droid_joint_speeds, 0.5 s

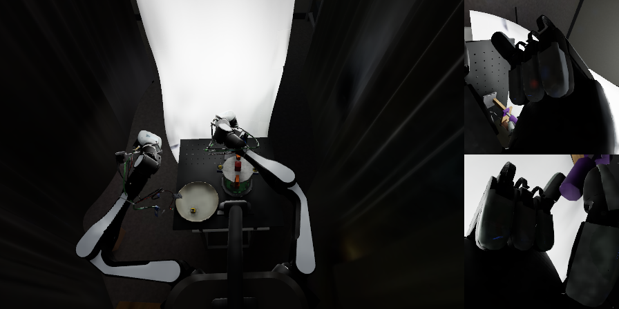R joints 0 -117 115 -55 -53 -14, 611 18 174, 4 25 -97, -99 14 0, 21, tips 39 95 68, 43 51 75, 23 76 1, 39 72 -12, 53 71 -25. L joints -12 -39 56 52 50 46, 473 365 217, 0 0 -100, 100 0 0, 28, tips 33 -100 76, 36 -50 82, 15 -76 10, 30 -76 -4, 44 -76 -15. Camera -127 35 1157, 54 -3 -84, -4 -100 1

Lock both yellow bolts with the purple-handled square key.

[-0.02, 0.01, 0.00, -0.01, 0.02, 0.02, 1.00, 0.000, 0.000, 0.000, 0.000, 0.000, 0.000, 0.000, 0.000, 0.000, 0.000, 0.000, 0.000, 0.000, 0.000, 0.000, 0.00, 0.00, 0.00, 0.00, 0.00, 0.00, 0.65, 0.000, 0.000, 0.000, 0.000, 0.000, 0.000, 0.000, 0.000, 0.000, 0.000, 0.000, 0.000, 0.000, 0.000, 0.000]
